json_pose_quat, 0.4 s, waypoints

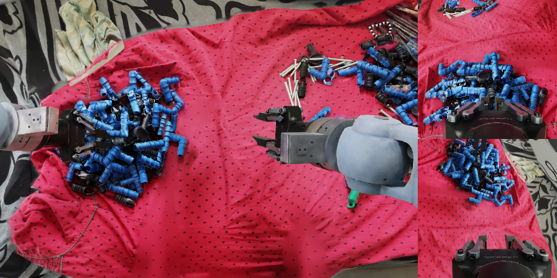R 543 -57 165, 46 42 -79, 88 -8 47, 32. L 563 211 73, 16 -56 -81, -98 4 -22, 11. Camera 179 44 1107, 34 -2 -94, -5 -100 0
{"right": {"position": [0.543, -0.057, 0.165], "rotation": [0.020, 0.657, 0.679, 0.327], "gripper": 0.032}, "left": {"position": [0.563, 0.211, 0.073], "rotation": [0.134, 0.638, -0.707, 0.275], "gripper": 0.011}}

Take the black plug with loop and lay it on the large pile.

{"right": {"rotation": [0.020, 0.658, 0.678, 0.327]}, "left": {"position": [0.563, 0.212, 0.072], "rotation": [0.135, 0.638, -0.708, 0.273], "gripper": 0.023}}
